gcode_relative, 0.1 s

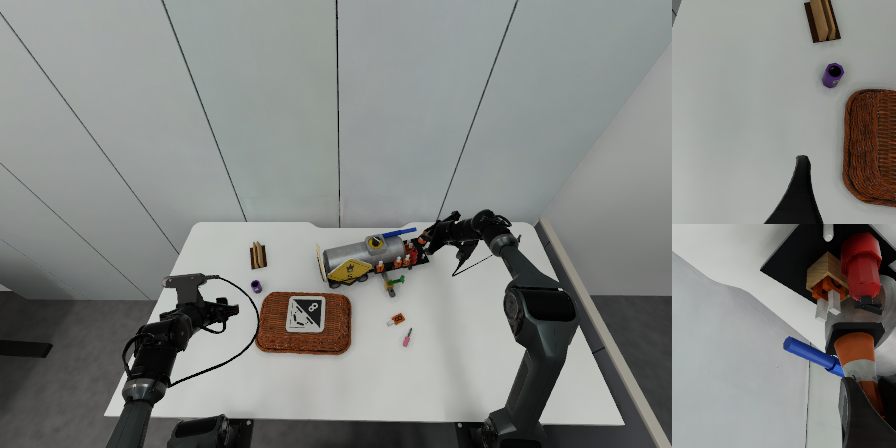R 513 -234 196, 46 42 -78, -77 63 -12, 14. L 257 342 255, 60 7 -79, 12 -99 0, 60. Camera -60 24 955, 63 2 -77, 1 -100 -2

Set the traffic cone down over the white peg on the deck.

T1 G91 G1 X1.6 Y-2.7 Z-11.6 A0.3 B1.2 C-0.7 S0.0
T2 G91 G1 X0.0 Y0.0 Z0.0 A0.0 B0.0 C0.0 S60.1
